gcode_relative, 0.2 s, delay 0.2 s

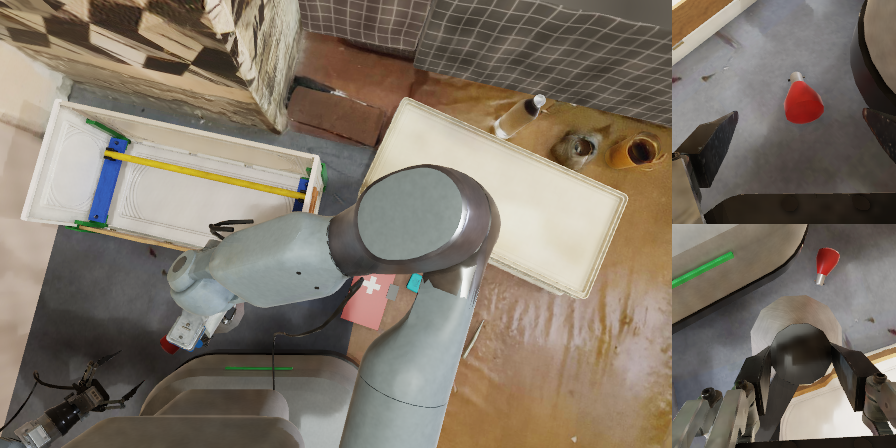R 183 80 318, -28 27 -92, 45 88 13, 46. L 22 347 145, 48 -53 -70, -81 -57 -12, 96. Camera 303 -199 1137, 9 2 -100, 0 -100 -2

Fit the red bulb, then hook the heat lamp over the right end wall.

T1 G91 G1 X0.0 Y0.0 Z0.0 A0.0 B0.0 C0.0 S0.4
T2 G91 G1 X-1.4 Y0.2 Z-13.1 A0.7 B1.7 C1.9 S96.0
